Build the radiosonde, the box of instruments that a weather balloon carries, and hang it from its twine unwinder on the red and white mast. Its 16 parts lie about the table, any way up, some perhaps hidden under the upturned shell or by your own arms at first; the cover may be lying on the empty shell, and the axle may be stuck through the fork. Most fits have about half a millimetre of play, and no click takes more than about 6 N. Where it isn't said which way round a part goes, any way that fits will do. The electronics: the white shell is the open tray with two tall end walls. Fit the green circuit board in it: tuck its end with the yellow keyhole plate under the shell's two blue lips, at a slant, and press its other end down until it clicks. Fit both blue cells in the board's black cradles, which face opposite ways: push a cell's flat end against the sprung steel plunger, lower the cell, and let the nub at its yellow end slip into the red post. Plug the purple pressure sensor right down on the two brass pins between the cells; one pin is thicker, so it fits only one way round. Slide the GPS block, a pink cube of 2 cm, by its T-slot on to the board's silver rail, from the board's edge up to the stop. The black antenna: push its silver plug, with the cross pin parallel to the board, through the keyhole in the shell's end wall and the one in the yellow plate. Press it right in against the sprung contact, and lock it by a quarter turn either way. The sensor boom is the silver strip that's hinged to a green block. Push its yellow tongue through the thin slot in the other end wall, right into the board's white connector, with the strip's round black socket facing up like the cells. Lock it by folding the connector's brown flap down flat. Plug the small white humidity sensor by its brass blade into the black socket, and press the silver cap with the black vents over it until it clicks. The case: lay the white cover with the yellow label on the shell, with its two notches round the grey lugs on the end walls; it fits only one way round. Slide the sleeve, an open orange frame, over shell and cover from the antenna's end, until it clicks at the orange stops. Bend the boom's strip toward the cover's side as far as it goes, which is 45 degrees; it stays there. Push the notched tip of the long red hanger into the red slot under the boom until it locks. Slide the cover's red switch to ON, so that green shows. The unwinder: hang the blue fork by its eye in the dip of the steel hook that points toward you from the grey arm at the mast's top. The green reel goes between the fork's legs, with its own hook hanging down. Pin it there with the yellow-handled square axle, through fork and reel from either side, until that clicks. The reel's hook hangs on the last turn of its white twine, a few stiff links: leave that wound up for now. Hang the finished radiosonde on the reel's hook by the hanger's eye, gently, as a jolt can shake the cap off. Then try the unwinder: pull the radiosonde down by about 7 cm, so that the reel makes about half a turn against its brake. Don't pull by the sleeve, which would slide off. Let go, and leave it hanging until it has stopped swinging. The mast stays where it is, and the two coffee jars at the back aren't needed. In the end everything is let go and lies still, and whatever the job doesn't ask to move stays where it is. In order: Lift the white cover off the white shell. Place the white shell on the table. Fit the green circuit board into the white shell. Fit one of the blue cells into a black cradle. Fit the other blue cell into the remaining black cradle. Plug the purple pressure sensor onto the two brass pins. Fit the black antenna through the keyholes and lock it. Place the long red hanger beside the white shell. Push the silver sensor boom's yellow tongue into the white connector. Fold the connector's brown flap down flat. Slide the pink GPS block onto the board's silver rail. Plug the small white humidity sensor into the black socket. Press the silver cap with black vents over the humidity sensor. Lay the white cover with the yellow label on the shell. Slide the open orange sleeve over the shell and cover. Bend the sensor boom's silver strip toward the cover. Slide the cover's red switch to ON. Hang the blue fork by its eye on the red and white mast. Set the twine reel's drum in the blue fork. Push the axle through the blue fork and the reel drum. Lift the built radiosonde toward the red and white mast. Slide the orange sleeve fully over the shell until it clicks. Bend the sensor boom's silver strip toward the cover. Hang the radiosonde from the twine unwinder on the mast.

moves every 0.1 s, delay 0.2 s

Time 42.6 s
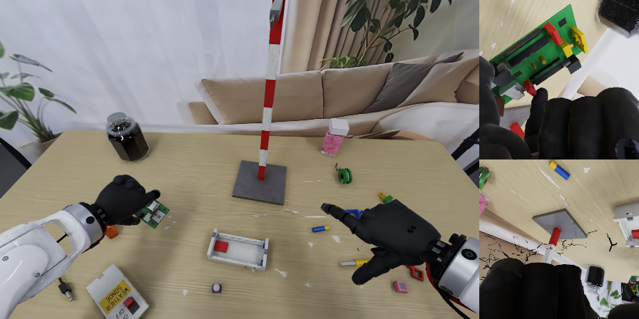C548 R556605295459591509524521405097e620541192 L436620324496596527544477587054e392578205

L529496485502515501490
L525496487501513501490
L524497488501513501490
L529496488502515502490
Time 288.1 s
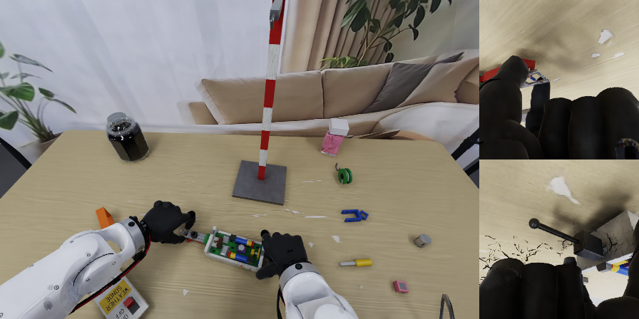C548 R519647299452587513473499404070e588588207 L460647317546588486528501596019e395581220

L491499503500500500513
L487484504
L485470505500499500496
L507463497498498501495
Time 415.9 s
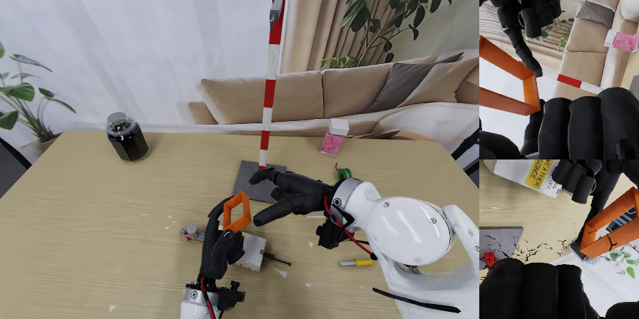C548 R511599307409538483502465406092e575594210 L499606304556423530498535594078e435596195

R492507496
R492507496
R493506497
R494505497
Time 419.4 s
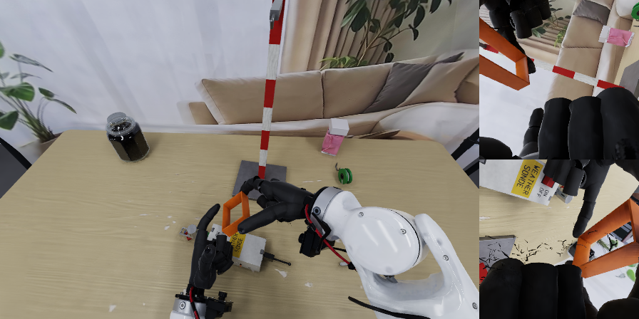C548 R504602305409537483502464407078e572595209 L492614301556423529498535594091e432596195

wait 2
R514505498501500496490 L499497500502502506495
R528510496502501491490 L497493500504503512495
R529510496502502491490 L494492502505502511500
R528511494502502491490 L494493502505503511500
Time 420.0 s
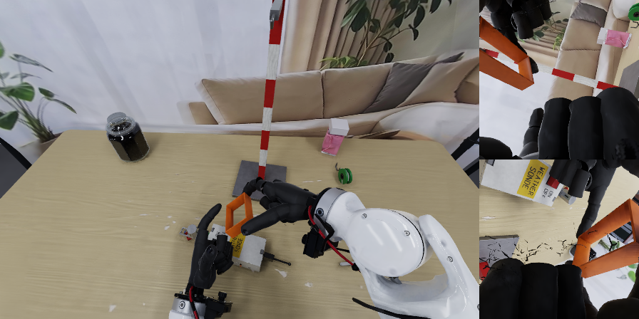C548 R507603304410541484501465407078e574594208 L493613301561426527498533594090e431596195

R531513493503502489490 L495495502505504513500
R527512494503502490490 L495494503505503511500
R526512493503502489490 L495495503506503511500
R528515492503502487490 L495496502506504514500
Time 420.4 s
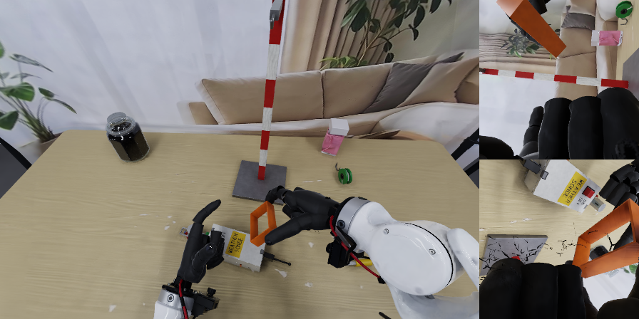C548 R519608302416553488493468405078e581592203 L491611301574436519498526597089e425595195

R521511494502501491490 L495497503505502511500
R520512493502501490490 L495496503506503512500
R525516493504502486490 L495498503506504515500
R525519490504503485490 L493498504507505517500
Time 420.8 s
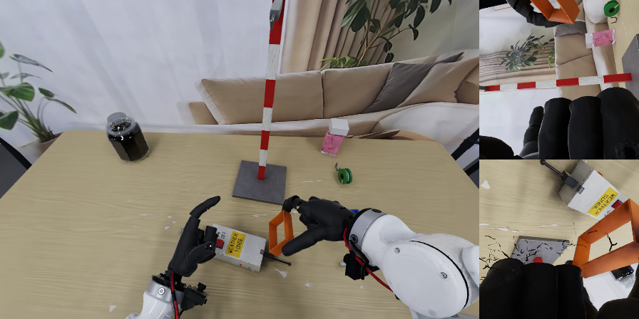C548 R529614300425566492486473405077e586588197 L490610301585448510499518598089e420593196

R521520490503503485490 L494499503508505517500
R515520489503502485490 L493501503508505518500
R512519489503502485490 L494502503508505518500
R507520488503502485490 L494503503508505517500
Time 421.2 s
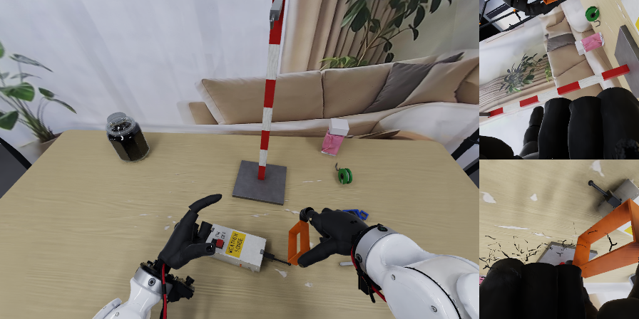C548 R540621297442581500477483404077e589585192 L488610302595470500503509600089e413591199

R504520489503502486490 L494505504508505517500
R498521488503501486490 L494507504507505518500
R496522489503502485490 L494507504507505518500
R492526491501501491490 L494509503508505517500
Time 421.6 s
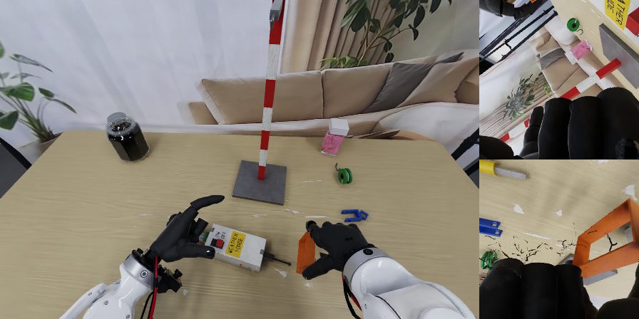C548 R545629294462592507470495405077e590583189 L486613302599496490510499600089e407589202

R492529494500500495490 L494510503508505517500
R491523500 L495513503507505517500
R485518503 L495513503507505517500
R479509507 L495515503508505518500
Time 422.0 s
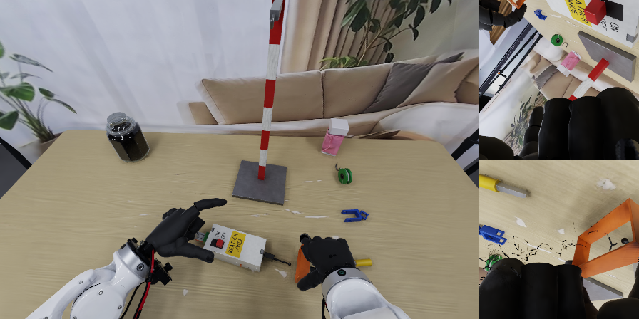C548 R543639291475596509469501405077e586585188 L484617303596522484518492598089e402586206

R475504508 L495516502508505518500
R475501508 L496516502507505516500
R478501507 L497515502505504513500
R483500506 L497513502504503511500
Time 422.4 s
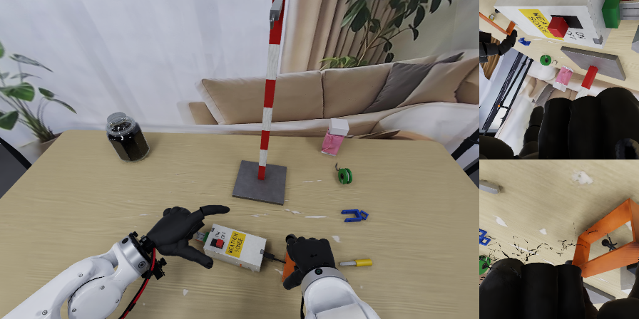C548 R535642294475596509469501405077e581589192 L482624304586547481528487595089e399585209

R490500503 L498507501502502506500
R492500503 L498506501502501504500
R492500503 L498508501502501505500
R490499503 L498509501502501506500
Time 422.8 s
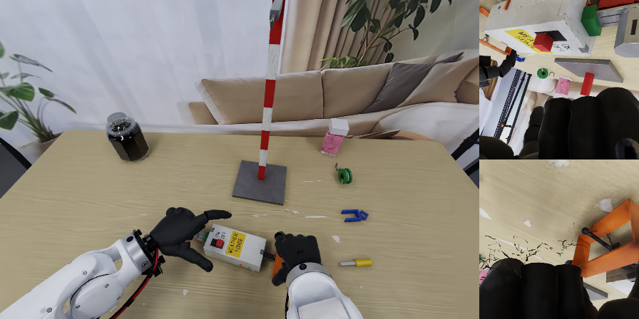C548 R530643295475596509469501405077e577592194 L481628304579559481533486593089e398584211

R492500502 L498508502502502506500
R492500503 L498508501502502505500
R492500503 L498507501502501505500
R493499503 L499506501502501504500
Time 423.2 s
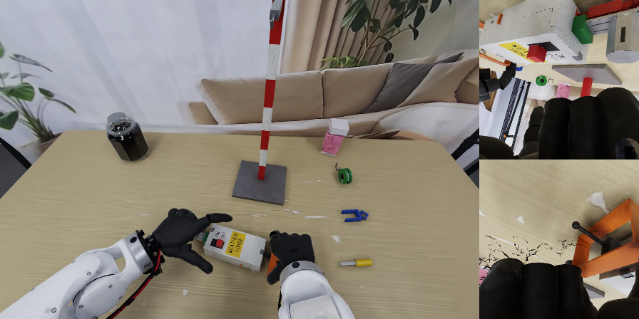C548 R527643296475596509469501405077e575593196 L481631304573565481536486592089e398584212

R496499501 L499503501
R498499501
hold
hold
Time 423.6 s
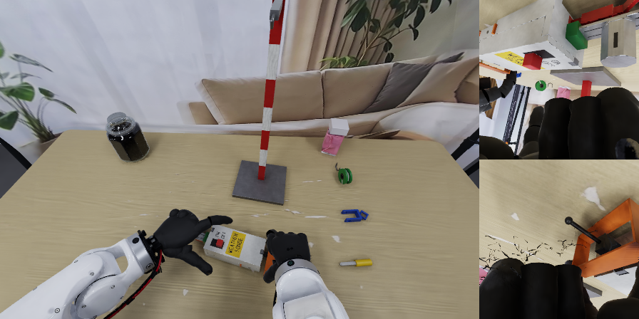C548 R525643297475596509469501405077e573594197 L480633305570569482538485591089e398584213

L497500504501499508500
L495498507503498515500
L496493508504498516500
L497494507504498517500
L497495508504498517500
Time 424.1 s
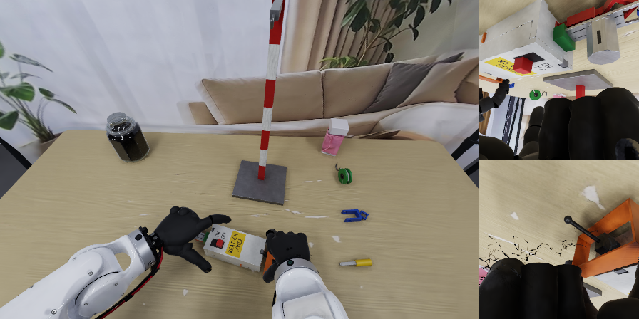C548 R525643297475596509469501405077e573594197 L479634306560578485538489592089e397583213

L497494508504498516500
L496496508504498517500
L497496508504498517500
L498497508504498516500
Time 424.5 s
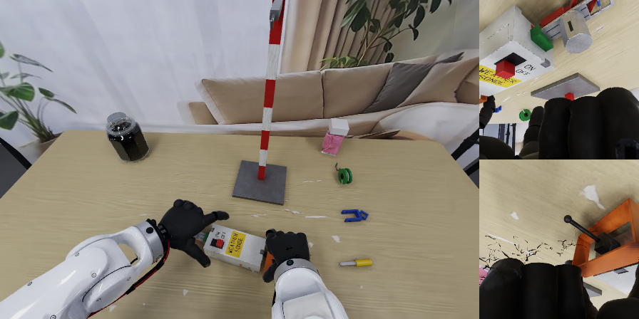C548 R525643297475596510469501405077e573594197 L476633309538592491537494593089e396582216

L499498508504498516500
L498505508503498517500
L499510508503498516500
L500516505502498510500
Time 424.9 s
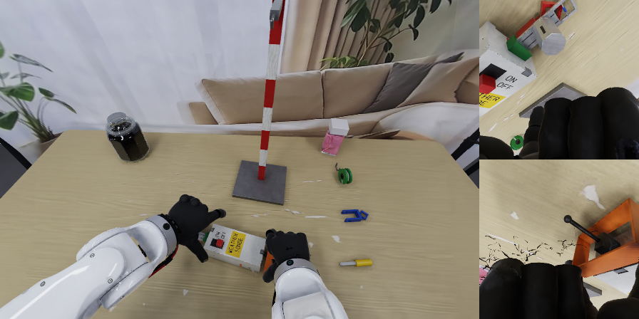C548 R525643297475596510469501405077e573594197 L473633313514599497535498594089e398583220

L501518502501499505500
L500518500
L500513501500500502500
L500511500500500501488
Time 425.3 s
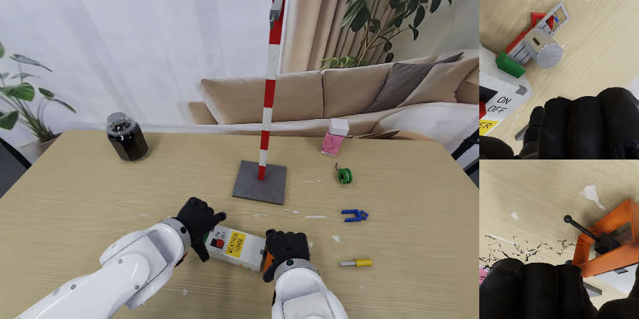C548 R525643297475596510469501405077e573594197 L473639314500600500533500594089e402585223

L502508500500500500488
L502508499500499500495
L502505499
L504502498
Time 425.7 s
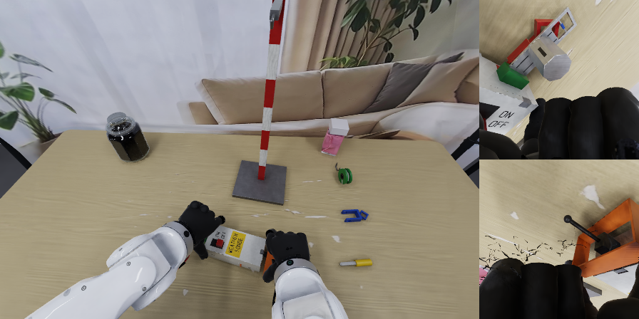C548 R525643297475596510469501405077e573594197 L473643315499600500533500594076e403586223

L507500497
L507500497
L505500498500500499460
L502500499500500499460
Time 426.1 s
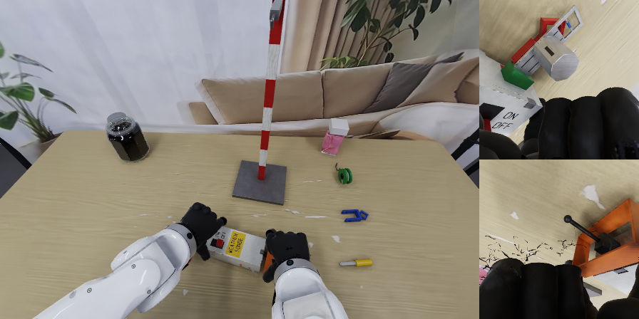C548 R525643297475596510469501405077e573594197 L474644314499600500533500595076e404587223

L501500499500500500460
L501500499500500500460
L501500499500500500460
hold
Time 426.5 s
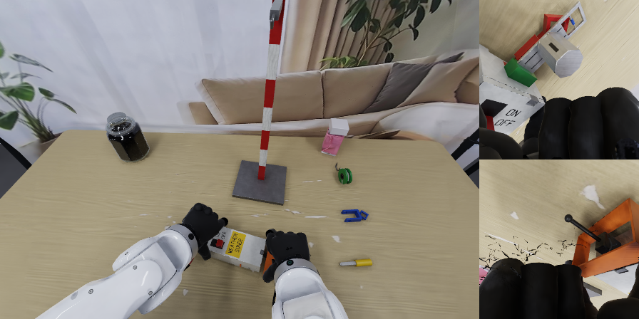C548 R525643297475596510469501405077e573594197 L475644314499600500533500594072e404587223

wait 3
R500501499
R499502499500501501490
R498503499
R498504499
R499504499
R499503499
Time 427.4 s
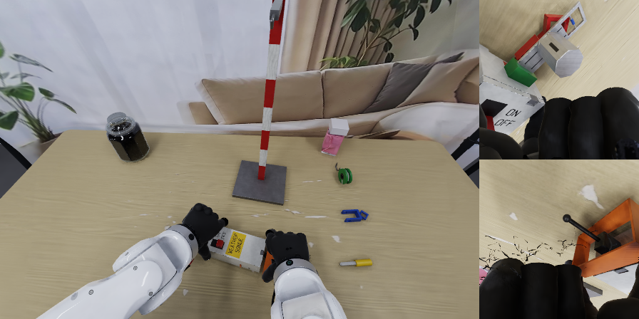C548 R524643297474596510468501405077e573594197 L475644314499600500533500595072e404587223

R500500500
hold
hold
hold
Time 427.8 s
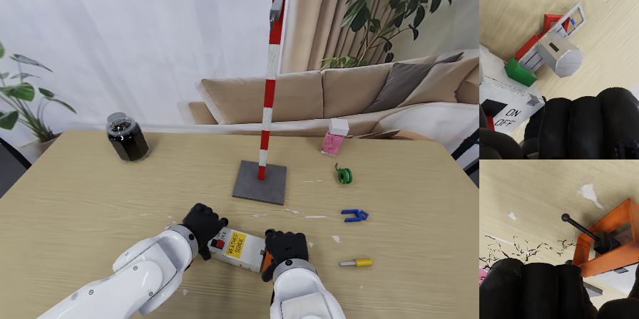C548 R524643297474596510468501405077e572594197 L475644314499600500533500594072e404587223

R498500500
R497500500
R496500500
R496499500501501500490
